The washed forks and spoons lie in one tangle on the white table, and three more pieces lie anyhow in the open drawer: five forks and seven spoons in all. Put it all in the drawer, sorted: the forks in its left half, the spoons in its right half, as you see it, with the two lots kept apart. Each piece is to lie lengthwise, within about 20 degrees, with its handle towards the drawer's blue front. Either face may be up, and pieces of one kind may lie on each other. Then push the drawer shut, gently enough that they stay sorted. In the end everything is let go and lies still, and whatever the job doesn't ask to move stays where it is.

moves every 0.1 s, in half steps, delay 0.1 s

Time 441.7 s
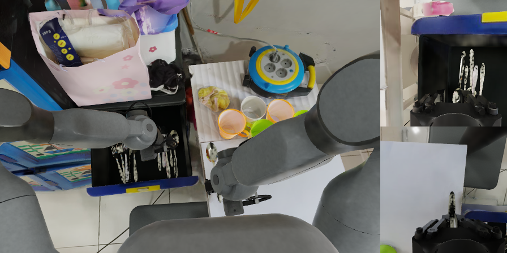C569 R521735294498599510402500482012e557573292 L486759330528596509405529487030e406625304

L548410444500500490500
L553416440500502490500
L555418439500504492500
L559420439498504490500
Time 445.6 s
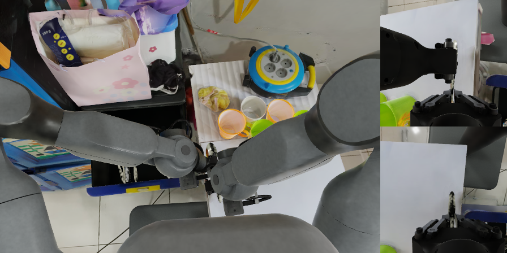C569 R521735294498599510402500482018e557573292 L521733307540591506410541487007e415620308

R500500500500500500510
hold
hold
hold
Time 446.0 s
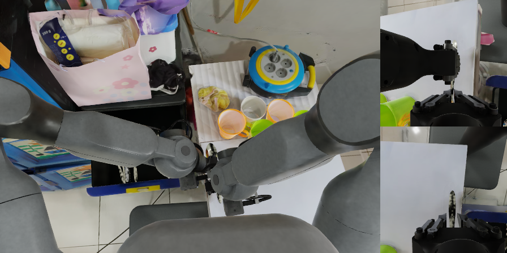C569 R521735294498599510402500482024e558573292 L521733307540591506410541487007e415620308

hold
R500488498
R500476496
R498468496e565498487
R498468498e580508490
R488478495 Le490516500
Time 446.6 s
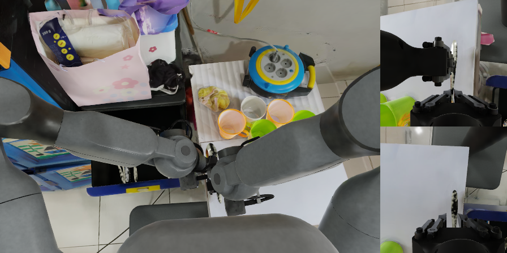C569 R522729294499599510402501482024e565572289 L521734307540591506410541487007e414620307

R502484500 L488502501e478516495
R516488501498502500500e552506490 L476502501
R524488503496504500500e559510487 L470502499
R518488501494504502500 L470502497
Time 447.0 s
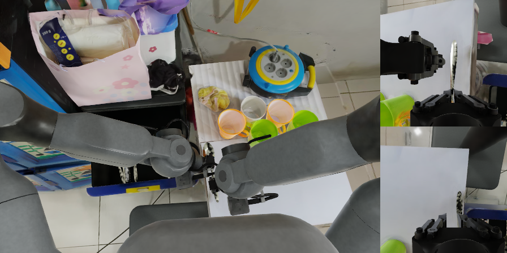C569 R524727293499600508401500483024e573572287 L517734307540591506410541487007e411621306

R522488507496504500500 L470500497
R522488509498504500500 L470500497
R518490509 L474502499
R518490507498504500500 L478504507
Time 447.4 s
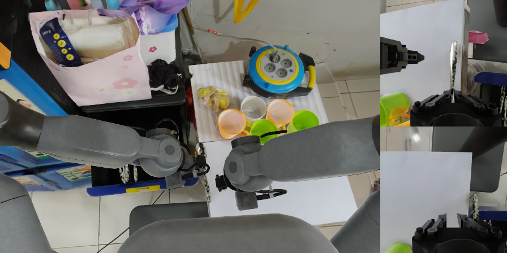C569 R529725294499600505401499485024e581571283 L511734308540591506410541487007e406620304

R522488505496504498500 L479506515500500502493
R524488509498504498500 L479508521
R522488509498504500500 L479508523500498504493
R522488507496504500500 L477508523
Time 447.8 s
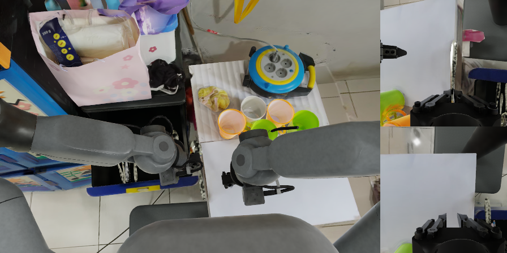C569 R533723294500600502401500488024e584571279 L507735311539592506409539487007e403620302

R522488509498506500500 L479506525
R520490509498504500500 L481506521
R512494505 L483506523502498502493
R504498506 L483508525
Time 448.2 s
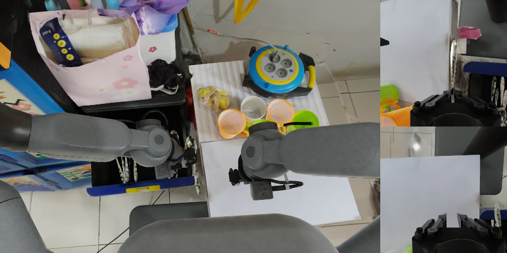C569 R536721295499600500400499490024e588570276 L504737315538592507409538487007e401620301

L483508527502498502493
L481508527
L483508525500498504493
L481510527
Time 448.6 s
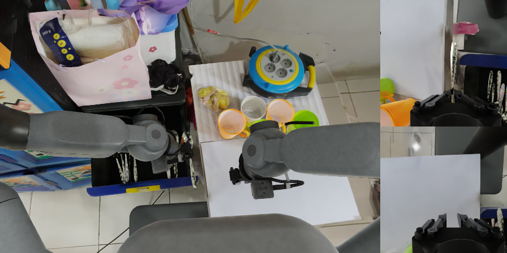C569 R537721296499600500400499490024e588570276 L501738320536593508408537486007e401620301

L485508525
L483508523
L483508525502498502493
L483510525
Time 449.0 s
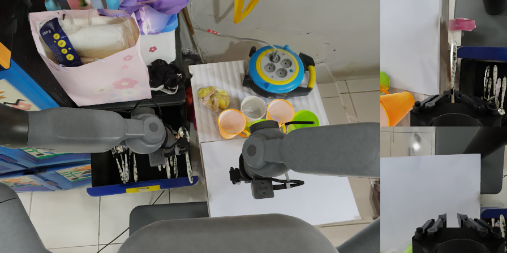C569 R537721296500600500400500490024e588570276 L497740325535593508408536486007e401620301

L483510525500500504493
L483510525
L483508525
L485508521500498502493
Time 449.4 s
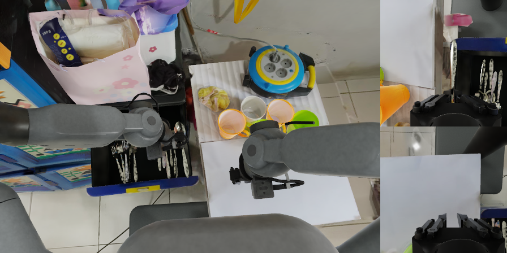C569 R537721296500600500400500490024e588570276 L495741329534594508407535487007e401620301

L489506513
L490506510
L489508513
L489508517502498502493
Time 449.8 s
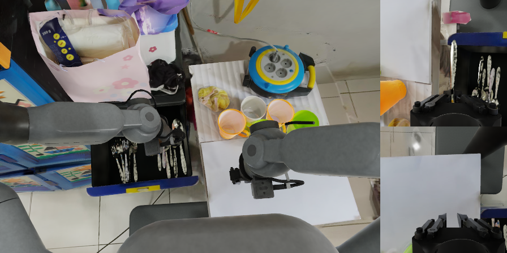C569 R537721296500600500401500490024e588570276 L493742332533594508407534486007e400620301

L489506515
L490506510
L492506510
L492504508
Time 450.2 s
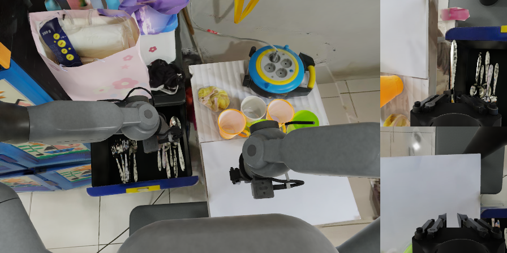C569 R537721296500600500401500490024e588570276 L491743334532594509407533486007e400621301

L492504508
L492504508
L492504508500498502493
L492504508
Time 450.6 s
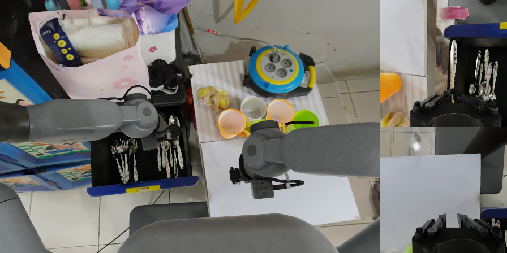C569 R537721296500600500400500490024e588570276 L490744336532594510407533485007e400621301

L492506508
L492506508
L492506508
L494504508
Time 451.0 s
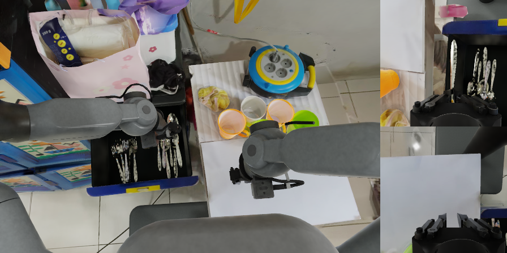C569 R537721296500600500401500490024e588570276 L489744338531594510407533485007e400621301

L492504506
L492504506500500502493
L494504504
hold
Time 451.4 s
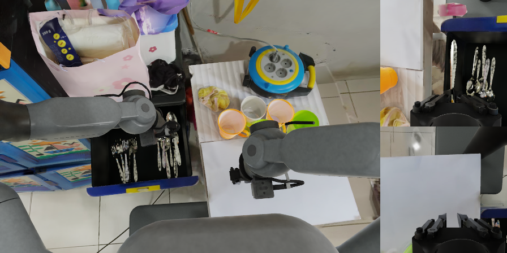C569 R537721296500600500401500490024e588570276 L488745339531595510406532485007e400621301

hold
hold
L498516502e504508504
L493552512498500502493e519526515
L485600523494500502493e535552526
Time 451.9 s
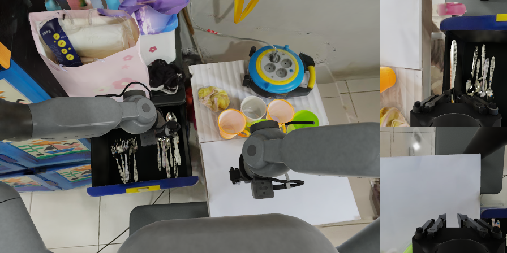C569 R537721296500600500401500490024e588570276 L488752340530595509406531486007e404627304

L475642525494502504493e550574534
L465668522494504508493e559592531
L462676510494508508493e565602525
L466664504496510506493e565600517
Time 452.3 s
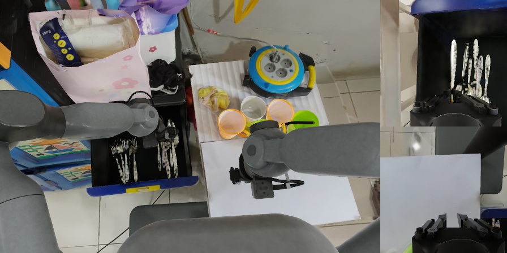C569 R537721296500600500401500490024e588570276 L483785343527596503404528490007e415643308

L470642495496510506493e558590507
L480608493498508506493e546574502
L488564499500506504493e530546499
L496524502e512518499
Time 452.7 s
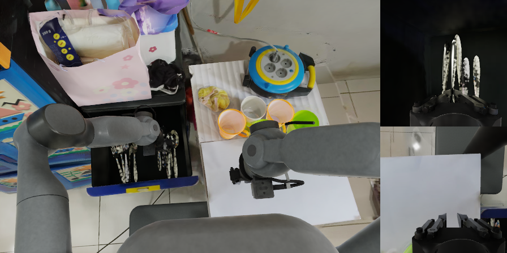C569 R537721296500600500401500490024e588570276 L480804341525597500403525495007e423655310

L496504504
hold
hold
hold
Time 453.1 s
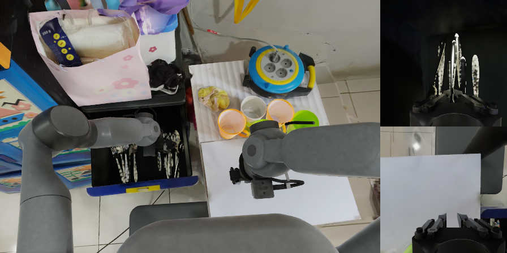C569 R537721296500600500401500490024e588570276 L480804341524597500403524495007e424656310

hold
hold
L500502500500500500514
L500500500500500500510
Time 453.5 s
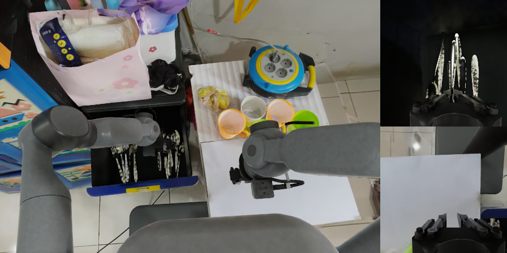C569 R537721296500600500401500490024e588570276 L480804341524597500403524495012e424656310

L500500500500500500508
hold
hold
hold
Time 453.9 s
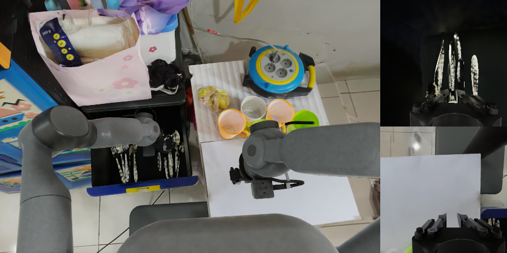C569 R537721296500600500401500490024e588570276 L479804341524597500403524495016e423654310

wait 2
L486462499
L472424497500498502500
L450440496501492512500
L441478483499490520500
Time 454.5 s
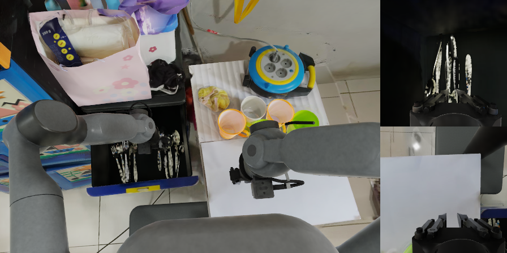C569 R537721296500600500401500490024e588570276 L473794342520598502402520492016e419648310

L447498476499492518500
L443500485501490518500
L435504483501488522500
L445504482501490518500
